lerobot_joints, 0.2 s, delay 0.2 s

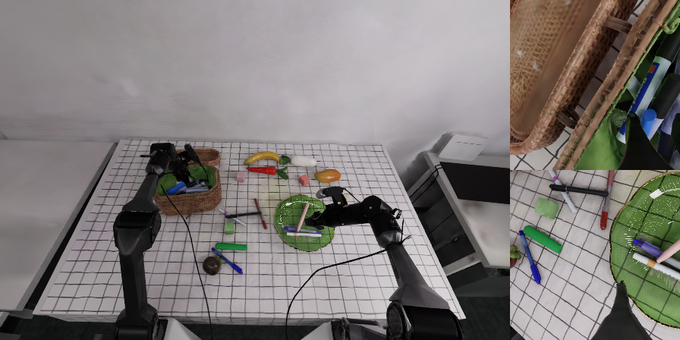R joints -5 79 -60 37 64 -39, 298 -201 193, 28 50 -82, 43 -83 -36, 44. L joints 2 128 -120 -4 69 53, 525 282 112, 28 -5 -96, -77 -61 -19, 28. Camera -65 10 894, 63 -2 -78, 1 -100 3
{"right_j1.pos": -5.1, "right_j2.pos": 79.3, "right_j3.pos": -60.1, "right_j4.pos": 36.7, "right_j5.pos": 63.6, "right_j6.pos": -39.0, "right_grip.pos": 44, "left_j1.pos": 2.0, "left_j2.pos": 128.2, "left_j3.pos": -120.1, "left_j4.pos": -4.0, "left_j5.pos": 68.7, "left_j6.pos": 53.5, "left_grip.pos": 28}

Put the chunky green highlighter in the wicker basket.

{"right_j1.pos": -5.1, "right_j2.pos": 79.3, "right_j3.pos": -60.1, "right_j4.pos": 36.7, "right_j5.pos": 63.6, "right_j6.pos": -39.0, "right_grip.pos": 45, "left_j1.pos": -2.3, "left_j2.pos": 116.3, "left_j3.pos": -109.0, "left_j4.pos": -3.7, "left_j5.pos": 69.9, "left_j6.pos": 56.1, "left_grip.pos": 34}
